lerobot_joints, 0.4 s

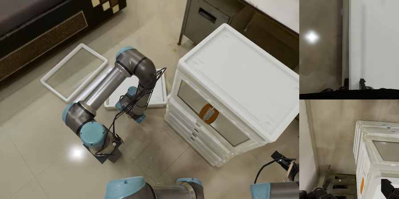R joints 44 -127 110 -96 -70 -41, 378 -371 837, 49 -1 -87, 1 100 0, 87. L joints 90 -11 121 -204 -86 45, 405 459 38, 8 8 -99, 70 70 11, 21. Camera -7 -60 1572, 31 27 -91, 66 -75 0
{"right_j1.pos": 44.2, "right_j2.pos": -126.6, "right_j3.pos": 110.3, "right_j4.pos": -95.8, "right_j5.pos": -69.8, "right_j6.pos": -40.9, "right_grip.pos": 99, "left_j1.pos": 89.9, "left_j2.pos": -11.3, "left_j3.pos": 120.9, "left_j4.pos": -203.8, "left_j5.pos": -85.6, "left_j6.pos": 44.9, "left_grip.pos": 24}

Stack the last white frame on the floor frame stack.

{"right_j1.pos": 44.2, "right_j2.pos": -126.6, "right_j3.pos": 110.3, "right_j4.pos": -95.8, "right_j5.pos": -69.8, "right_j6.pos": -40.9, "right_grip.pos": 99, "left_j1.pos": 90.8, "left_j2.pos": -17.6, "left_j3.pos": 125.3, "left_j4.pos": -202.0, "left_j5.pos": -85.7, "left_j6.pos": 45.7, "left_grip.pos": 1}
